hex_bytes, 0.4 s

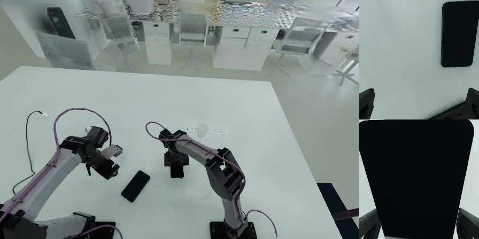R 0 802 352, 1 100 -1, 100 -1 6, 71. L -311 704 287, 7 99 9, 83 -1 -55, 89. Camera 882, 2 77 64, 100 -2 0

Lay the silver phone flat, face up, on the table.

811660A1F7F07EF80FAB8800800800800800800000
